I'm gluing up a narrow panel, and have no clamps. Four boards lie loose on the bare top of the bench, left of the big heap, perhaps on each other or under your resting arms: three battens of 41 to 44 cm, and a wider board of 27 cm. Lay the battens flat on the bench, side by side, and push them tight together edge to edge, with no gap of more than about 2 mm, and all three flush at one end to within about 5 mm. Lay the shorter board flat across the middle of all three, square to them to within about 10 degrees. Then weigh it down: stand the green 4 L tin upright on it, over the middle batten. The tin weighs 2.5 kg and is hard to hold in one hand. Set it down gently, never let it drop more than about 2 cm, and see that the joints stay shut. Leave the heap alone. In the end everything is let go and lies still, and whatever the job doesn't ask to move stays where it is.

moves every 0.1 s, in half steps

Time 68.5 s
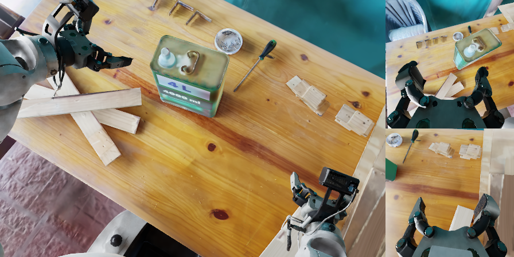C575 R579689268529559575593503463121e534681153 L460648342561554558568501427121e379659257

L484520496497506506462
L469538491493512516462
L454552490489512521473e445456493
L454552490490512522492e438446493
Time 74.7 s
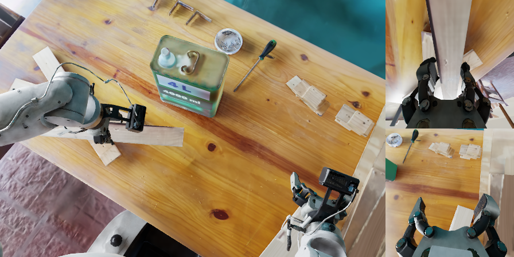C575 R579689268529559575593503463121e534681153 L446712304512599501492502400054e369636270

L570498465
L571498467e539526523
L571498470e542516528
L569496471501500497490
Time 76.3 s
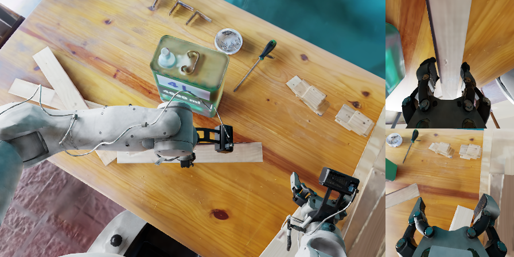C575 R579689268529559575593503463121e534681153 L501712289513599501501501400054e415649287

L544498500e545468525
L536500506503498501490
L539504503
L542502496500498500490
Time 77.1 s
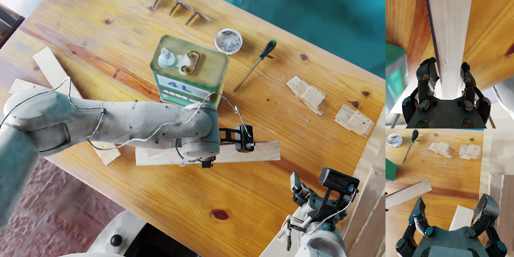C575 R579689268529559575593503463121e534681153 L513714289513599502504502400054e427641291

L506512499500498500490
L506512499e509476511
L505514497e510472513
L503510505
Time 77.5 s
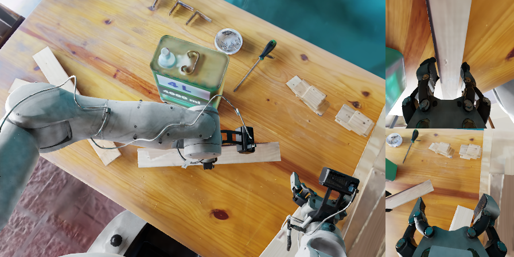C575 R579689268529559575593503463121e534681153 L513717289512599502505501400054e429638292

L504506502
L503502498
Le503490505
Le503490505
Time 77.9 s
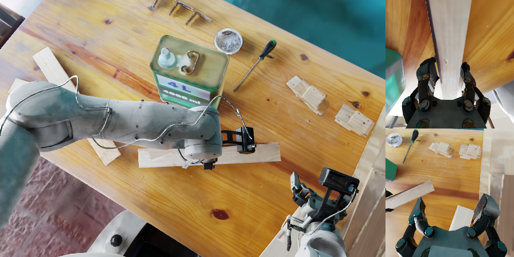C575 R579689268529559575593503463121e534681153 L514717289512599502504501400054e430638292

hold
hold
hold
hold
L501508502
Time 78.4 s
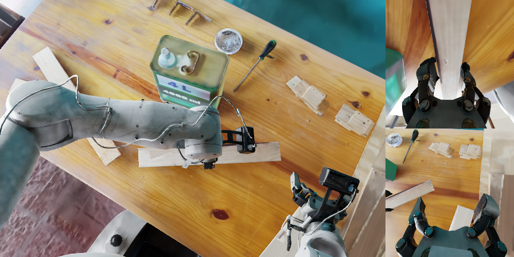C575 R579689268529559575593503463121e534681153 L514717289513599502505502400054e430637293

L500516504
L499520503
L497520499
L499516498e505488504
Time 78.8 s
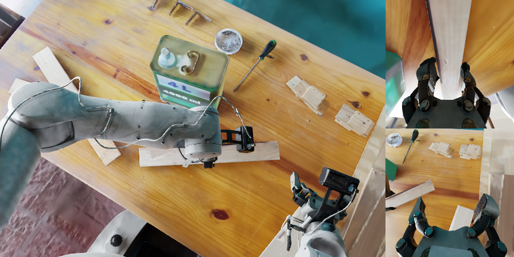C575 R579689268529559575593503463121e534681153 L514721290513599502505501400054e430638292

L499512498e506484506
L499504503502502499515
L499502503500502500515
L498502501500502500512
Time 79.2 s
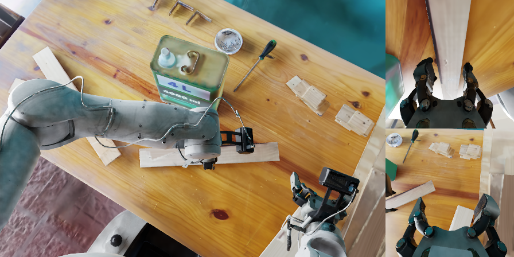C575 R579689268529559575593503463121e534681153 L514722290513599502504501400066e430636293

hold
L493476500500502500516
L488450503500502500516e485462518
L464454510502508499510e464456521
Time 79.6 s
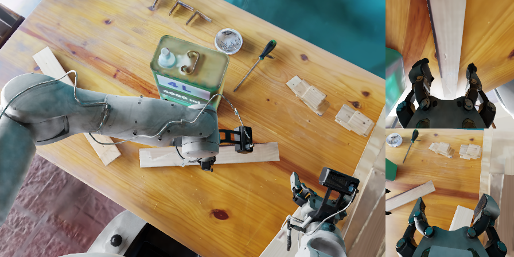C575 R579689268529559575593503463121e534681153 L512716289513599501502501400082e428633295

L442470516502516499500
L425486514501518502500
L429486514500518500500
L430486511500518500500
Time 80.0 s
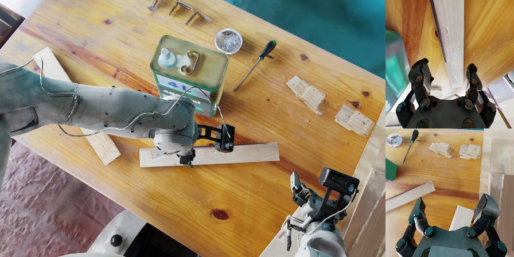C575 R579689268529559575593503463121e534681153 L498712292513599500489501401082e415627297

L429486514500518500500
L429486514500518500500
L427488518500518500500
L428490519500518500500
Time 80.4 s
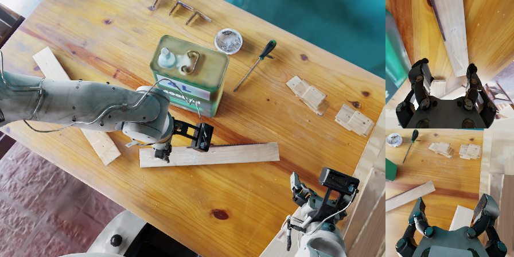C575 R579689268529559575593503463121e534681153 L484710295513599498476501403082e402622296

L428490519500518500500
L429492521500518500500
L430494523500516500500
L430496527500516500500
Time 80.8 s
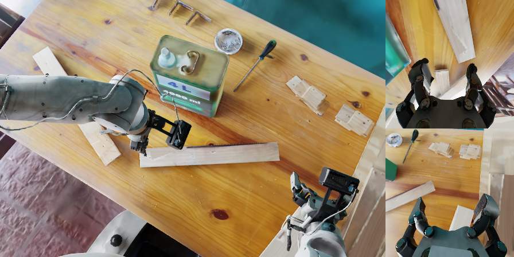C575 R579689268529559575593503463121e534681153 L470708299513599496464501407082e389618293

L431496529500516500500
L432496531500516500500
L432498531500518500500
L432500534501516502500
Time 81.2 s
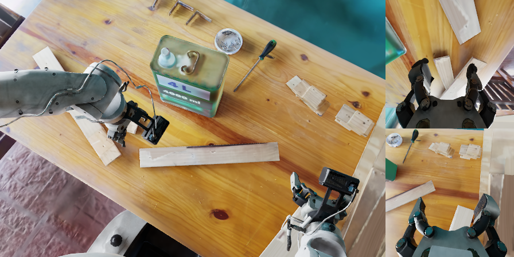C575 R579689268529559575593503463121e534681153 L457708305512599495451502413082e380615288

L430500535501516502500
L432500534500516500500
L432502534500514500500
L432502534498514501500
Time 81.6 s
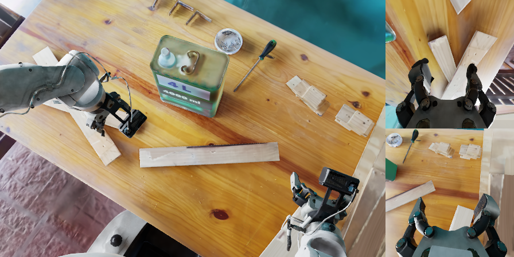C575 R579689268529559575593503463121e534681153 L444708312512599494441502420082e373612284

L433502533498516501500
L433500535500516500500
L427496538501516502500
L422494541501516502500
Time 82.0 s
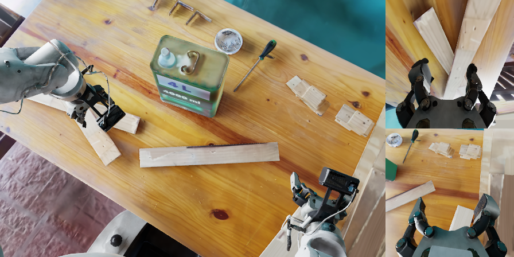C575 R579689268529559575593503463121e534681153 L431708318511599492431502428082e371604282

L428496540501516502500
L458498523501508502500
L464498517499506503500
L464500517498510501500e502486499
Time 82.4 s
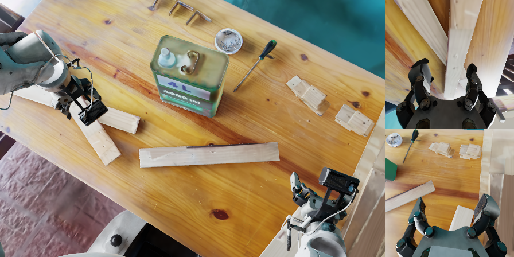C575 R579689268529559575593503463121e534681153 L422708323510599491425501434082e370600281

L461500521500508500500
L472498516
L478498513500504500500
L480500509e508482505
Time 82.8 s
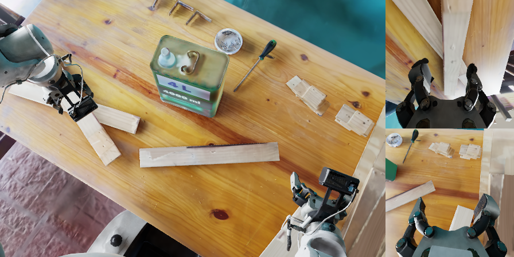C575 R579689268529559575593503463121e534681153 L417708326510599491422502437082e370599281

L482500508500504500500e511478507
L483498507
L485498509
L486500508500502500500
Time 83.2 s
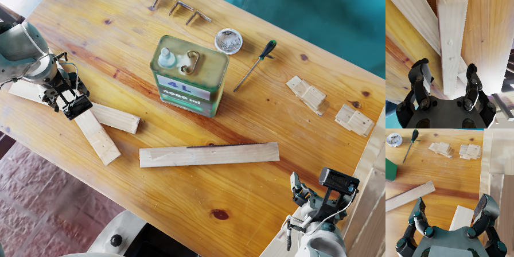C575 R579689268529559575593503463121e534681153 L414708327510599491421502439082e372596282

L486500508500504500500e514480508
L489500504e518476510
L490498503
L496500500
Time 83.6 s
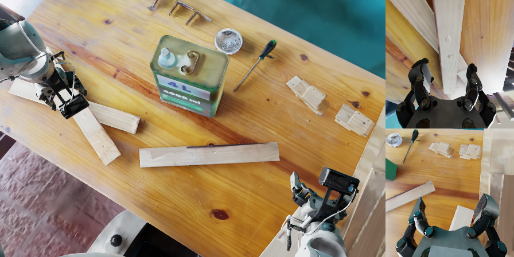C575 R579689268529559575593503463121e534681153 L413708328509599491420502440082e374593283

hold
hold
L500514500
L499530503
L496540500
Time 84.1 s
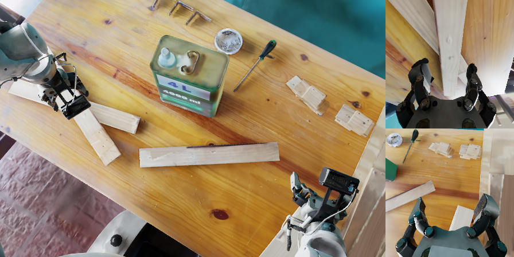C575 R579689268529559575593503463121e534681153 L413712328510599491420502440082e376594285

L496542500
L497538499e532502523
L497532499e528502520
L494522497
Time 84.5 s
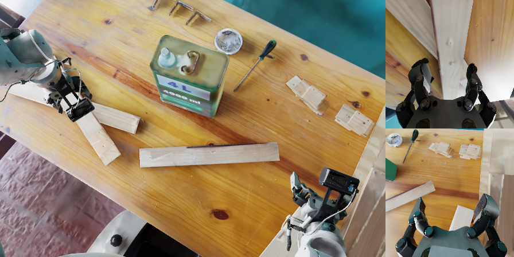C575 R579689268529559575593503463121e534681153 L413718329510599491420502440082e380595288

L494514497
L499506498501500502460
L500502500500500500460
L502502499500502500466
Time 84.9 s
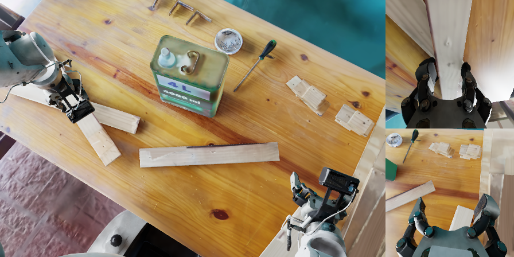C575 R579689268529559575593503463121e534681153 L412719328509599491420502440057e381595288

L500500500500500500480
L508478493500498500480
L518456487500496500480e486472485
L541464476500490500490e491476489
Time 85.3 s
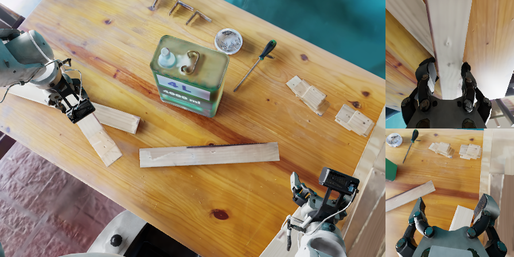C575 R579689268529559575593503463121e534681153 L415715327509599491422501438057e379593287

L554482466500484500490
L564494455499484498490
L565498457501484497490
L564500455499484498490e521488511
